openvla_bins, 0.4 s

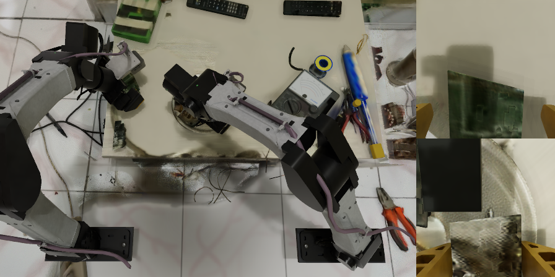R 23 -67 767, 18 2 98, 75 64 -15, 50. L -220 -142 765, 30 -2 95, 66 73 -19, 88. Camera 743, 0 -25 -97

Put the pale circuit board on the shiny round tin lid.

128 128 128 128 128 128 198 128 128 128 129 128 128 69
